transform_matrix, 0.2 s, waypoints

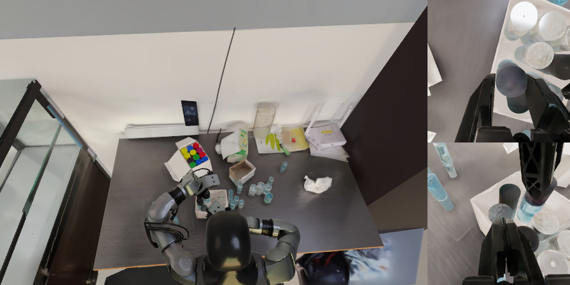R 252 68 97, 58 65 -49, 74 -67 -1, 0. L 324 76 106, 7 -33 -94, -97 -26 2, 29. Camera -84 49 1092, 57 -1 -82, -3 -100 0
right matrix: 0.333 0.741 0.583 0.252 0.360 -0.671 0.648 0.068 0.872 -0.006 -0.490 0.097; gripper: 0.000
left matrix: 0.248 -0.967 0.067 0.324 -0.909 -0.256 -0.330 0.076 0.336 0.021 -0.941 0.106; gripper: 0.029

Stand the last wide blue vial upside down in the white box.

right matrix: 0.351 0.747 0.565 0.246 0.398 -0.665 0.632 0.064 0.848 0.003 -0.531 0.084
left matrix: 0.240 -0.969 0.064 0.320 -0.908 -0.247 -0.337 0.073 0.342 0.023 -0.939 0.099; gripper: 0.019
